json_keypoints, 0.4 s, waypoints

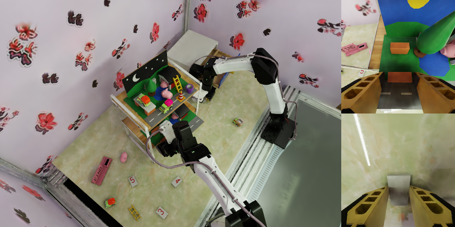R 393 -244 15, 0 0 -100, 100 1 0, 37. L 360 155 182, 70 -12 -70, -17 -99 0, 58. Camera 119 448 1024, 31 -42 -86, -81 -59 0
{"right": {"points": [392.7, -244.4, 134.9, 364.0, -244.3, 14.9, 421.1, -243.7, 14.9]}, "left": {"points": [275.8, 169.6, 266.4, 353.7, 116.7, 182.3, 366.8, 193.8, 182.2]}}

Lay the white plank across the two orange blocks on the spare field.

{"right": {"points": [381.3, -235.5, 151.6, 354.8, -237.3, 32.3, 401.7, -234.2, 31.1]}, "left": {"points": [274.0, 169.9, 267.4, 351.5, 116.6, 182.9, 364.7, 195.1, 183.0]}}
